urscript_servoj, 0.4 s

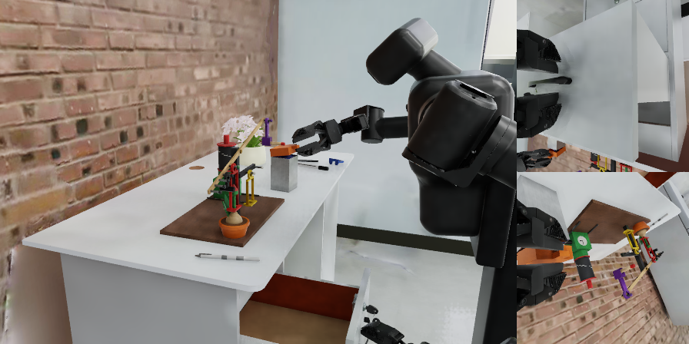R joints 38 -65 -35 -98 -5 -56 27, 398 -316 150, 57 80 -18, 39 -6 92, 19. L joints 60 7 5 -101 73 21 -53, 109 139 -179, 86 -49 -13, 12 -6 99, 29. Camera 55 958 423, 34 -90 -27, -94 -35 0
servoj([0.6714, -1.1396, -0.6132, -1.7170, -0.0956, -0.9689, 0.4696]) # right
rq_move(198) # right
servoj([1.0475, 0.1292, 0.0957, -1.7595, 1.2741, 0.3630, -0.9184]) # left
rq_move(165) # left

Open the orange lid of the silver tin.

servoj([0.7883, -1.2339, -0.7190, -1.7608, -0.3659, -0.8254, 0.6752]) # right
servoj([1.0496, 0.1288, 0.0963, -1.7576, 1.2721, 0.3615, -0.9153]) # left
rq_move(162) # left
